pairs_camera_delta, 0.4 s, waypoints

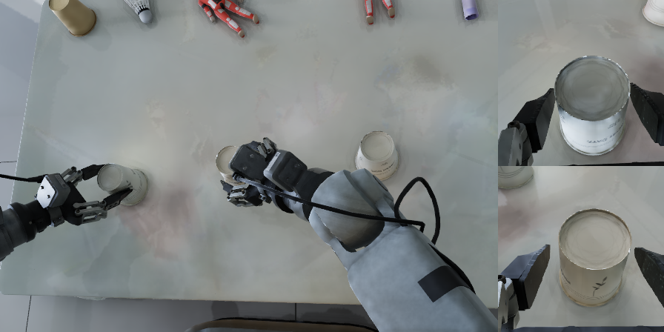R -24 -2 852, -47 -19 86, 52 -85 10, 74. L -245 24 910, 72 -37 59, 65 67 -36, 63. Camera 851, -25 -26 -93

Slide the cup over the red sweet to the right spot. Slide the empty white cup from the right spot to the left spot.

R: position x=+60 y=+2 z=-77 rotation rx=+1.0 ry=+0.2 rz=+2.5 grip=+1 | L: position x=+0 y=+0 z=+0 grip=+1
